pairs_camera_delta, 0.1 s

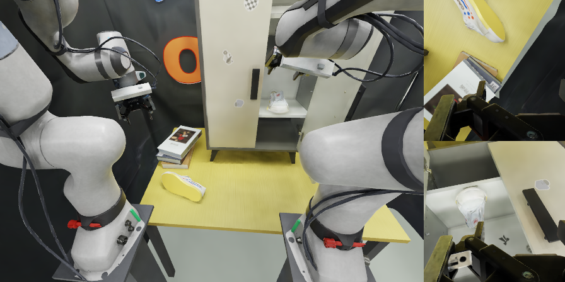R 246 -233 689, -8 28 96, -98 -22 -2, 88. L -309 -82 844, 10 81 58, -90 32 -29, 88. Camera 815, -5 -80 -60

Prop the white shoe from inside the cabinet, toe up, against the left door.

R: position x=+4 y=+3 z=+40 rotation rx=+0.7 ry=-3.4 rz=-1.9 | L: position x=+24 y=+19 z=+35 rotation rx=-5.0 ry=-4.4 rz=-4.0
